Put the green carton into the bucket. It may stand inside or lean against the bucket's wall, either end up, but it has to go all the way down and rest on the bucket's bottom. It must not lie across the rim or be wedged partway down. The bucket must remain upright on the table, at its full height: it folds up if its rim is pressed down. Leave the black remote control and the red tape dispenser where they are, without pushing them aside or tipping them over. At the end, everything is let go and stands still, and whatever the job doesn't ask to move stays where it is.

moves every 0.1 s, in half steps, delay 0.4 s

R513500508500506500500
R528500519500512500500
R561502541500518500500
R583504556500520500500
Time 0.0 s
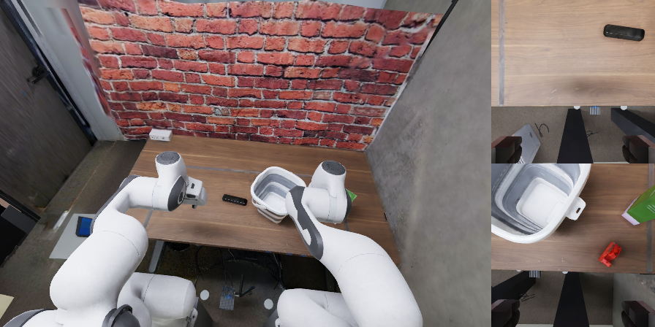C550 R570706357499600500600501491078e559622241 L445708366498600500599502489079e435622252

R601508568498524500500
R601508568498526500500
R601512570498530498500
R599516569500532498500
R599524569500532498500
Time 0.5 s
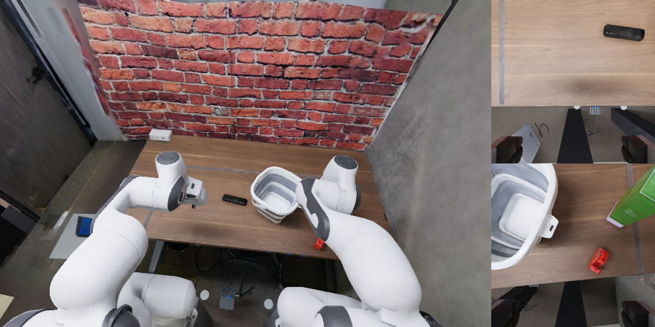C550 R583706365499600501597501477078e559618253 L445708366498600500599502489078e435622252

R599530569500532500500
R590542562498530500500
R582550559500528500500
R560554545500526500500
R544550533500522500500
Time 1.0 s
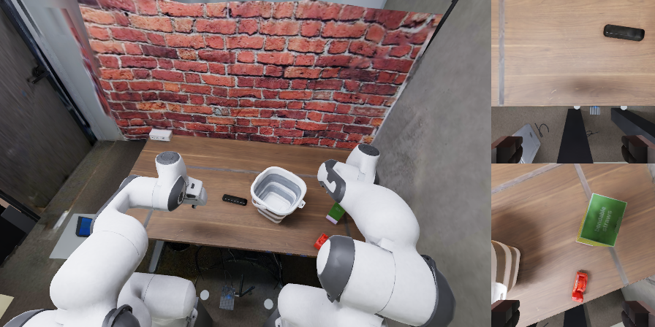C550 R610711382500600500586500450078e566615279 L445708366498600500599502489078e435622252

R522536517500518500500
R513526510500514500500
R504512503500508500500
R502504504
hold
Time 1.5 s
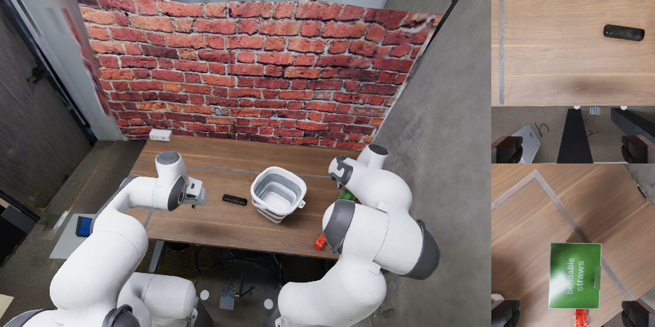C550 R626723392500600500573500432078e574619298 L445708366498600500599502489078e435622252

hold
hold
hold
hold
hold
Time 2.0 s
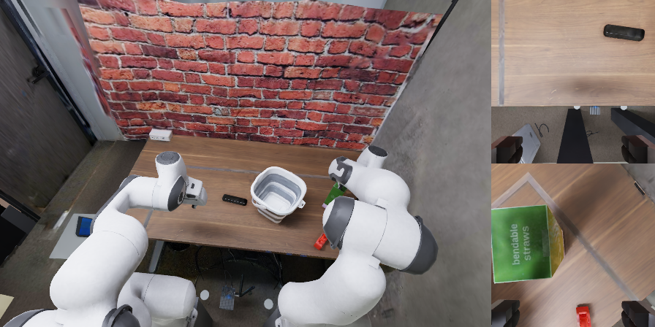C550 R627726394500600500568500427078e575621301 L445708366498600500599502489078e435622252

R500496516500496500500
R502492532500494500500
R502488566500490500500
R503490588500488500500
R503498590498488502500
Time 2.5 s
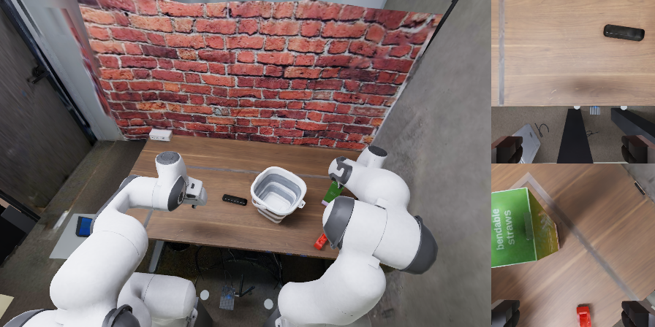C550 R627726394500600500569500427078e575621302 L445708366498600500599502489078e435622252

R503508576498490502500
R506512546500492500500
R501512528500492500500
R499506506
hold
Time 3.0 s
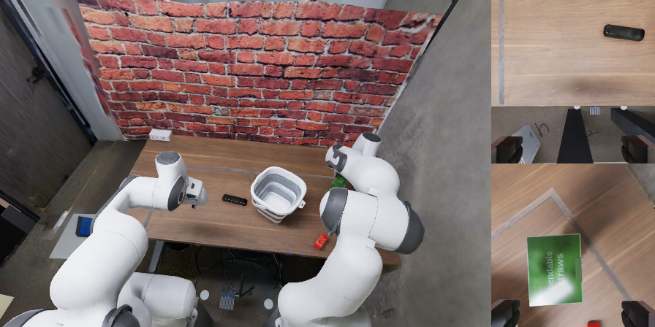C550 R627725412500600500575500434078e578626312 L445708366498600500599502489078e435622252

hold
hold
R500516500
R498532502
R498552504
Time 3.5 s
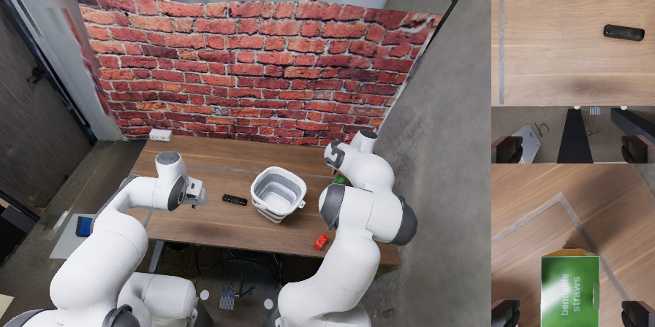C550 R628727417500600500578500437078e579630318 L445708366498600500599502489078e435622252

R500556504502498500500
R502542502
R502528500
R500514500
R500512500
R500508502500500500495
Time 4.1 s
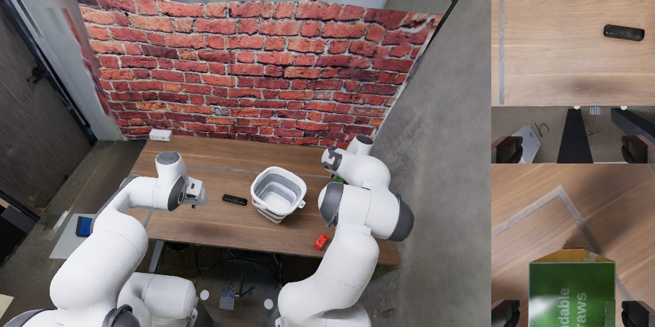C550 R627736418500600499578500438078e580632321 L445708366498600500599502489078e435622252

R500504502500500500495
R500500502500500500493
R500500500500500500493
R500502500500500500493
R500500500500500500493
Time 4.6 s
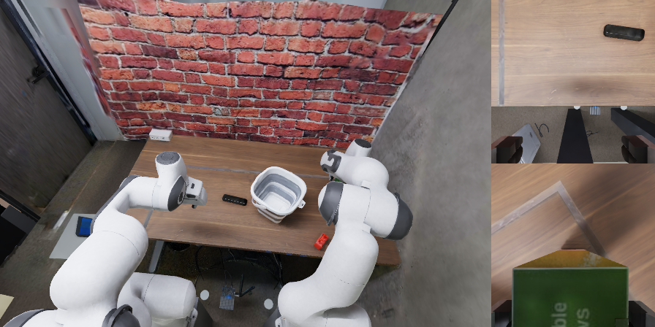C550 R627740418500600499578500438072e581634322 L445708366498600500599502489078e435622252

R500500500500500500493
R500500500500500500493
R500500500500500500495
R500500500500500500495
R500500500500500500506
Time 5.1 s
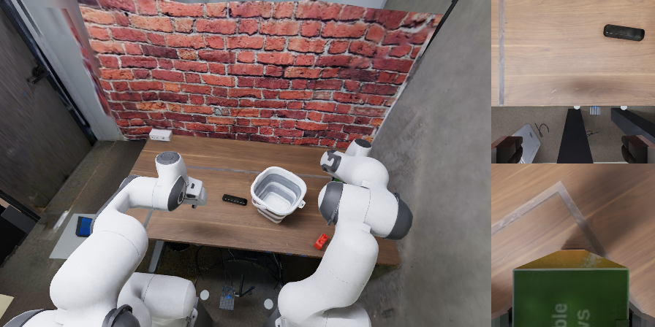C550 R627740418500600499578500438058e581634323 L445708366498600500599502489078e435622252

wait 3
R500478500
R500458500
R496408498
R494380497
R483362496
R475366495
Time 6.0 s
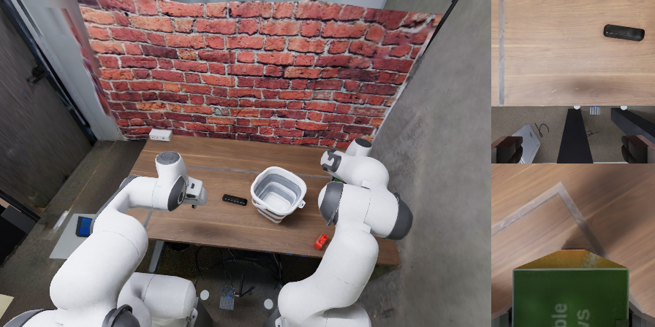C550 R627738418499600500578500438058e580633321 L445708366498600500599502489078e435622252

R461376493
R451378492
R426388489
R412400489
R391426485
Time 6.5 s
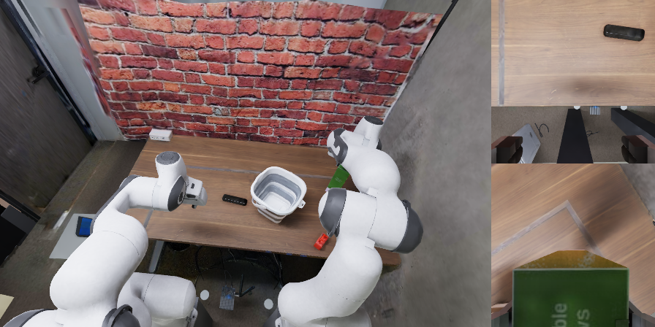C550 R623706418499600500578501438058e576625311 L445708366498600500599502489078e435622252

R385440484500498498500
R375462481
R371472481
R371486481
R369492482
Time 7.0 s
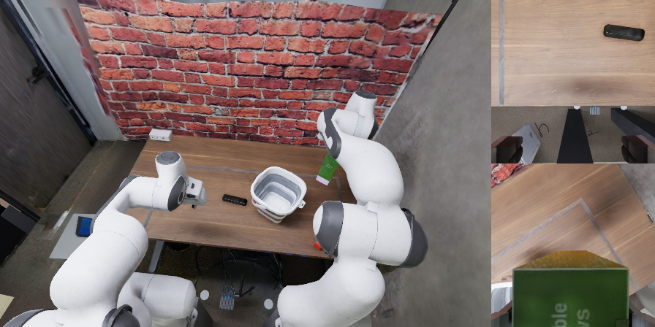C550 R601680415499600500579500438058e569619300 L445708366498600500599502489078e435622252

R371502481
R373508481
R400526488
R424542491
R465544494
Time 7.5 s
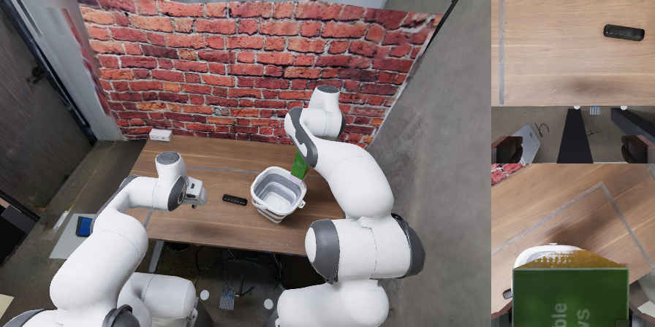C550 R566675411500600500579500439058e563617291 L445708366498600500599502489078e435622252

R486536498
R500516500
R500504500
hold
hold
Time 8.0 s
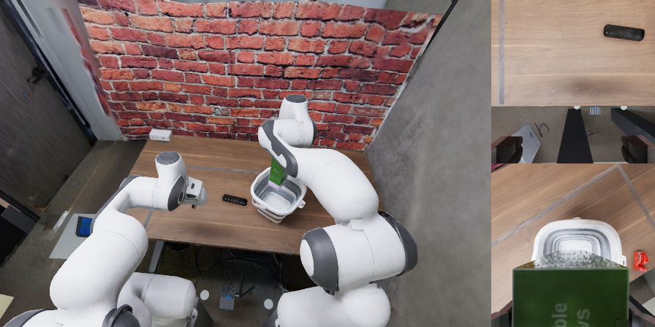C550 R546683408500600500579499439058e560616290 L445708366498600500599502489078e435622252

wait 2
R500518500
R500538500
R498580500
R498604500
R498618500
R500614502
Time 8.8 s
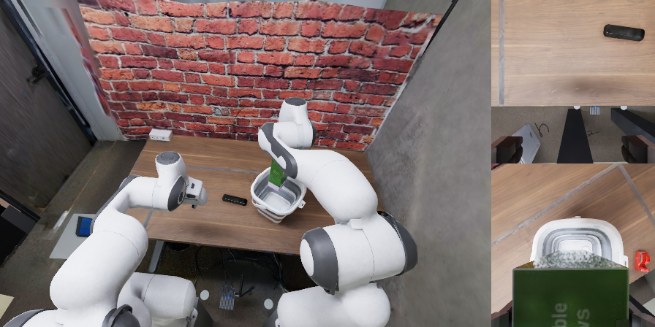C550 R546686408500600499579500439058e560616290 L445708366498600500599502489078e435622252

R500612502
R500612502
R500598502
R500580502
R500554502
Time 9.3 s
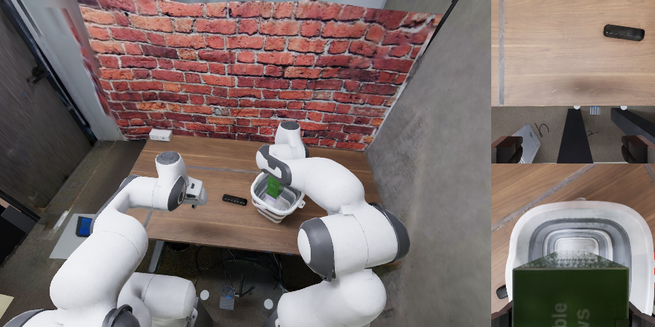C550 R545713408500600499579500439058e560618297 L445708366498600500599502489078e435622252

R500542502
R500530502
R500524500
R500516500
R502512500
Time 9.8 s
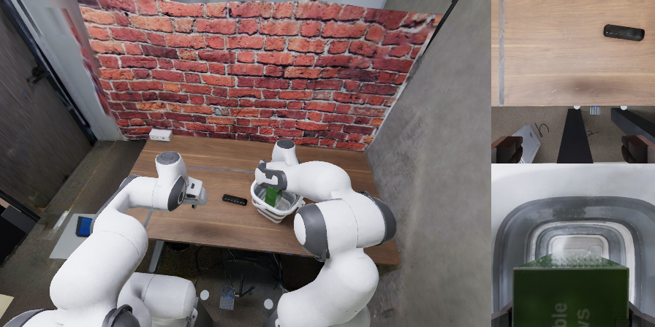C550 R545734408500600499579500439058e560622307 L445708366498600500599502489078e435622252

R502506502
R502504502
hold
hold
R500502500500498500520
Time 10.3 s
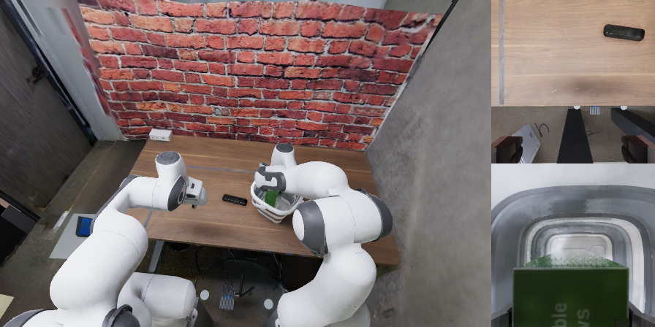C550 R545738408500600500579500439058e560623309 L445708366498600500599502489078e435622252

R500502500500498500520
R500500500500500500515
hold
hold
hold
hold
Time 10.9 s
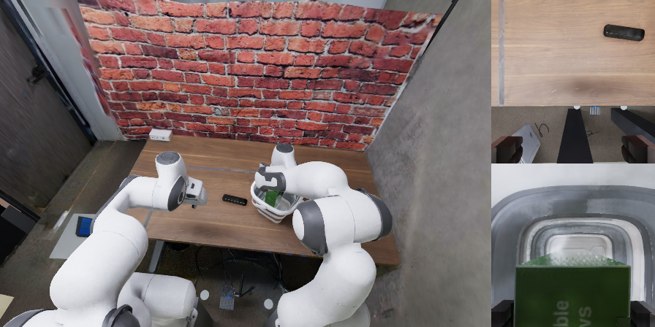C550 R545739408500600500579500439080e560623310 L445708366498600500599502489078e435622252

hold
R500484500
R500466500
R500428498
R500402498
R498404498
R498422496
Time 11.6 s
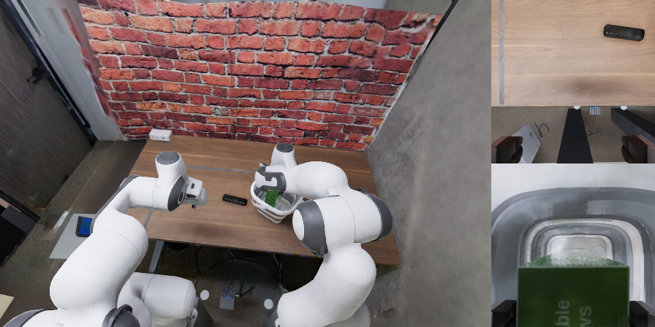C550 R545737408500600500579500439077e560623308 L445708366498600500599502489078e435622252

R498456498
R500470498
R500488498
R500496498
hold
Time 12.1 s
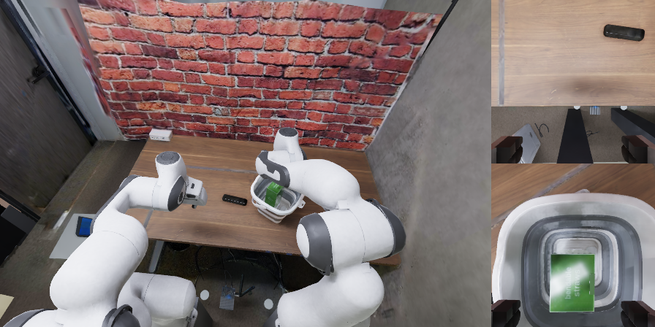C550 R545716408500600500579500439077e560619299 L445708366498600500599502489078e435622252

hold
hold
hold
hold
hold
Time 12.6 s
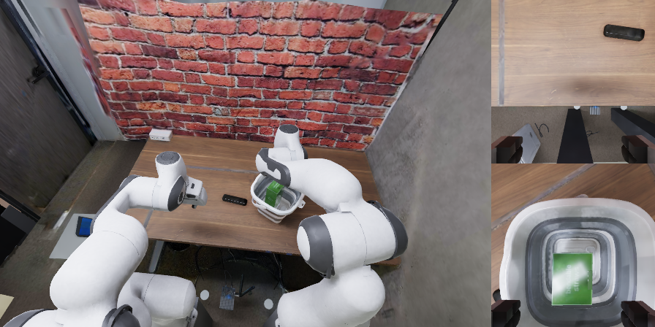C550 R545714408500600500579500439077e560618297 L445708366498600500599502489078e435622252

hold
hold
hold
hold
hold
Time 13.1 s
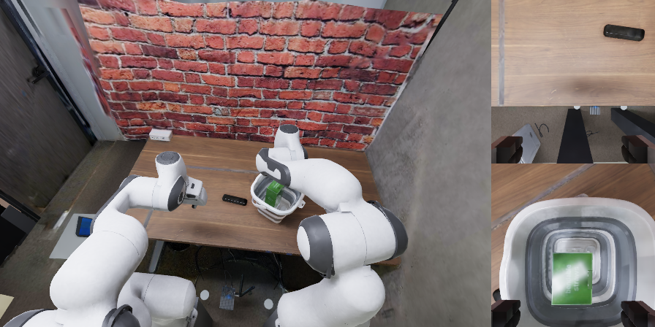C550 R545714408500600500579500439077e560618297 L445708366498600500599502489078e435622252

hold
hold
hold
hold
hold
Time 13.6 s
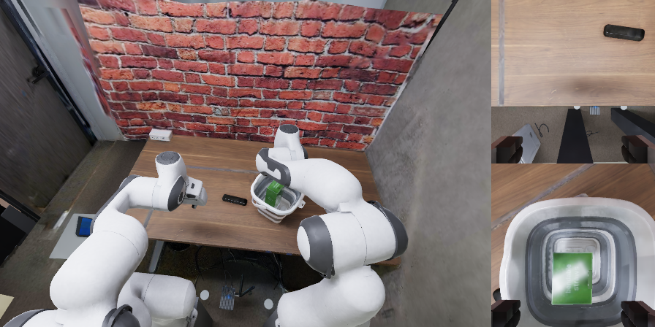C550 R545714408500600500579500439077e560618297 L445708366498600500599502489078e435622252

done
